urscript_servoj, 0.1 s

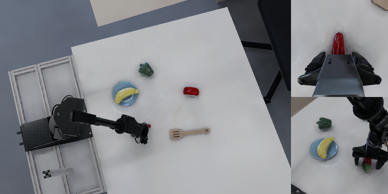R joints -22 10 40 11 41 -48, 241 -96 18, 1 -1 -100, 28 -96 2, 55. Camera 236 -195 1452, 4 15 -99, 96 -28 0
servoj([-0.3903, 0.1804, 0.6962, 0.1897, 0.7103, -0.8451])
rq_move(3)

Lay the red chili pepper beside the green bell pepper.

servoj([-0.3852, 0.1893, 0.6938, 0.1868, 0.7145, -0.8404])
rq_move(186)
